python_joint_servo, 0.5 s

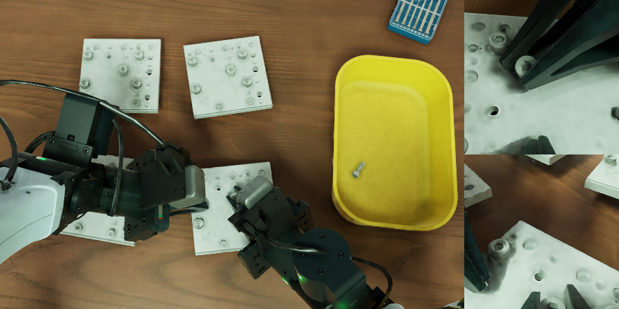R joints 40 104 15 67 -3 0, 289 -17 53, 67 61 -42, 66 -75 -2, 12. L joints -17 105 47 -14 52 60, 280 38 48, -2 -80 -60, -99 -6 11, 0. Camera 142 4 712, 30 -2 -95, 0 -100 2
right.servo_j([0.690, 1.821, 0.261, 1.167, -0.047, -0.001])
right.gripper.move(0.012)
left.servo_j([-0.288, 1.828, 0.828, -0.240, 0.915, 1.042])
left.gripper.move(0.000)

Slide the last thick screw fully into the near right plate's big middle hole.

right.servo_j([0.690, 1.817, 0.261, 1.162, -0.049, -0.001])
right.gripper.move(0.027)
left.servo_j([-0.286, 1.845, 0.822, -0.245, 0.867, 1.041])
